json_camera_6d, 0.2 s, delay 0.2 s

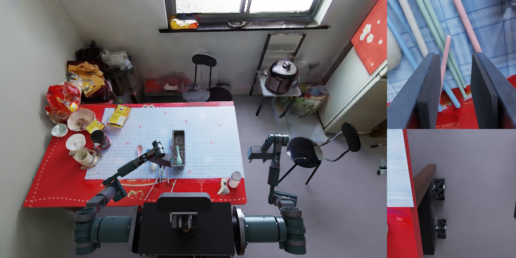R 403 200 1279, 1 53 85, 100 0 -1, 80. L -203 248 1332, 0 59 81, 96 23 -17, 18. Camera 1320, -2 -54 -84
{"right": {"position": [0.403, 0.200, 1.279], "rotation": [0.008, -0.848, 0.531, 1.000, 0.002, -0.012], "gripper": 0.080}, "left": {"position": [-0.203, 0.248, 1.332], "rotation": [0.280, -0.774, 0.568, 0.960, 0.226, -0.165], "gripper": 0.018}}

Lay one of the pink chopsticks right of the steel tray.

{"right": {"position": [0.403, 0.200, 1.279], "rotation": [0.009, -0.848, 0.531, 1.000, 0.003, -0.012], "gripper": 0.080}, "left": {"position": [-0.250, 0.315, 1.292], "rotation": [0.448, -0.699, 0.558, 0.894, 0.367, -0.258], "gripper": 0.017}}
